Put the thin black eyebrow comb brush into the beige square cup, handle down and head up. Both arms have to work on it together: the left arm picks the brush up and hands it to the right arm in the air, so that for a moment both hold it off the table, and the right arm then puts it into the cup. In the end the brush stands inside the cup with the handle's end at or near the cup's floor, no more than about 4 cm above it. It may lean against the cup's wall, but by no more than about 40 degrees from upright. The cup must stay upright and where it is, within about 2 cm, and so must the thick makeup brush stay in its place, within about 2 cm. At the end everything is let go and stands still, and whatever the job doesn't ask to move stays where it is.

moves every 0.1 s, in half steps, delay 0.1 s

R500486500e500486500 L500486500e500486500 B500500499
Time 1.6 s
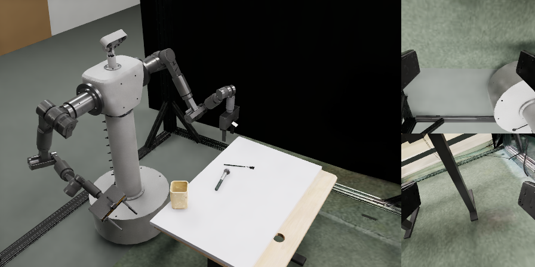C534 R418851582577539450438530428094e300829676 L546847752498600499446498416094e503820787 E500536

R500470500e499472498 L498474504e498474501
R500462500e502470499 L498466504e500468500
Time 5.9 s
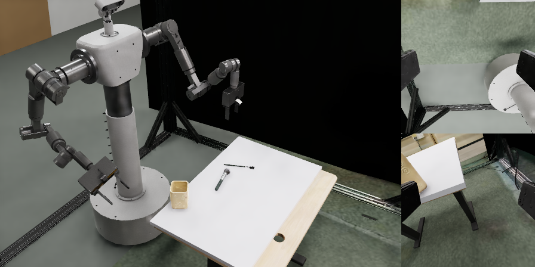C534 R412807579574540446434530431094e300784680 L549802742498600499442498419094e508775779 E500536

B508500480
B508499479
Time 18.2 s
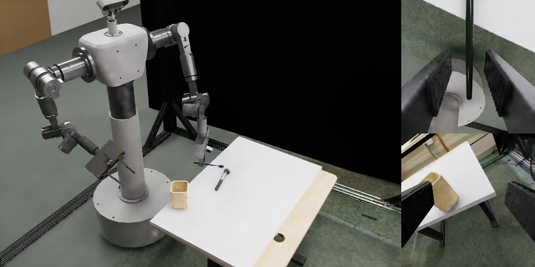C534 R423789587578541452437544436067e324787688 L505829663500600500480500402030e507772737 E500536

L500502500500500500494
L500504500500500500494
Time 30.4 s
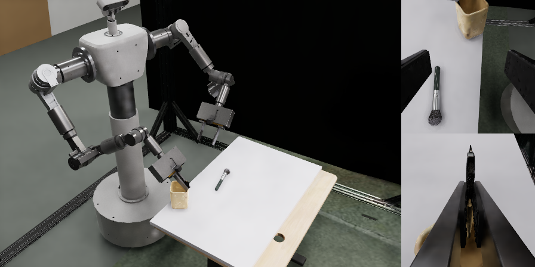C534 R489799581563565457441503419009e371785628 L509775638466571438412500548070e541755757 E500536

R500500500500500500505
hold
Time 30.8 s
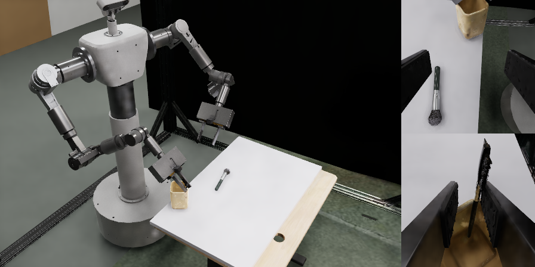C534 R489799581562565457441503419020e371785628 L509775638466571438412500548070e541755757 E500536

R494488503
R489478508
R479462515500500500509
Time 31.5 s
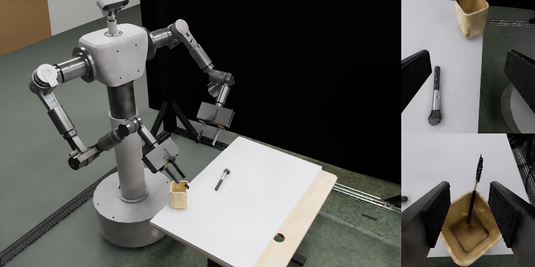C534 R481788586562566457441503419036e372784628 L509775639466571438412500548070e541755757 E500536

R474450519500500500506
R483466514
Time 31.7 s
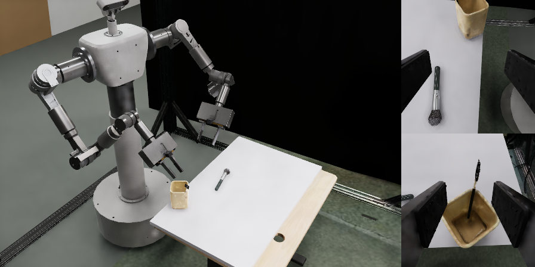C534 R478782589561566457441503419042e373784628 L509775639466571438412500548070e541755757 E500536

R490482507
R496492501
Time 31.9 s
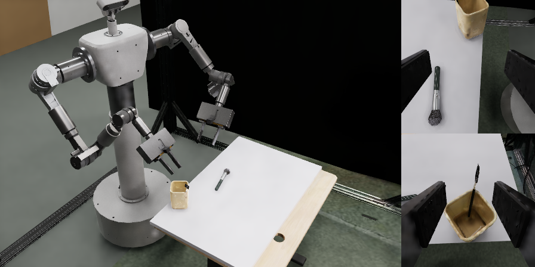C534 R476779590562566457441503419043e374783629 L509775639466571438412500548070e541755757 E500536

hold
hold
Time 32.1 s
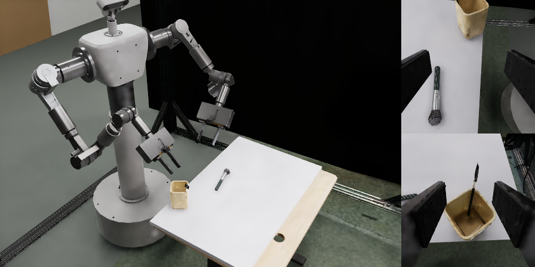C534 R476779590562566457441503419043e374783629 L509775639466571438412500548070e541755757 E500536

hold
hold
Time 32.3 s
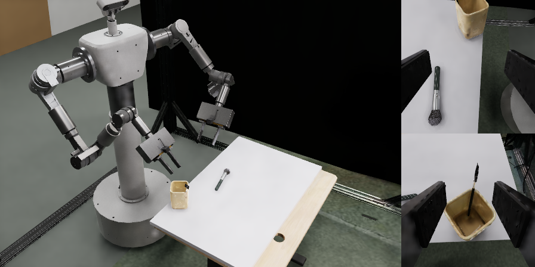C534 R476779590562566457441503419043e374783629 L509775639466571438412500548070e541755757 E500536

hold
hold
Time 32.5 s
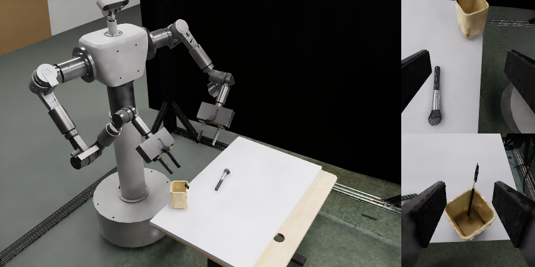C534 R476779590562566457441503419043e374783628 L509775639466571438412500548070e541755757 E500536

hold
hold
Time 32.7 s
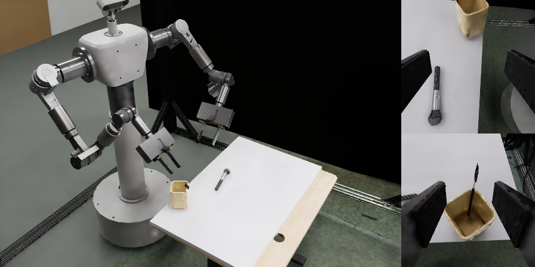C534 R476779590562566457441503419043e374783628 L509775639466571438412500548070e541755757 E500536

hold
hold
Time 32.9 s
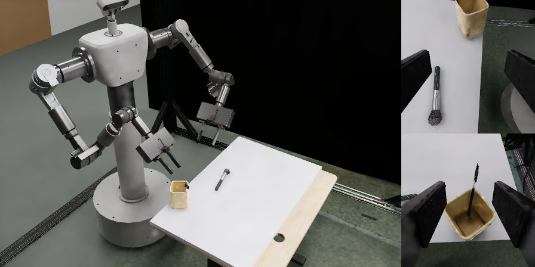C534 R476779590562566457441503419043e374783628 L509775639466571438412500548070e541755757 E500536

hold
hold
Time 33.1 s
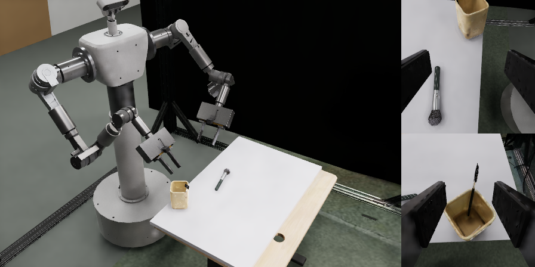C534 R476779590562566457441503419043e374783628 L509775639466571438412500548070e541755757 E500536

hold
hold
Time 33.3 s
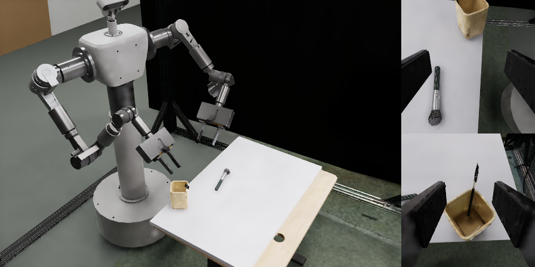C534 R476779590562566457441503419043e374783628 L509775639466571438412500548070e541755757 E500536

done
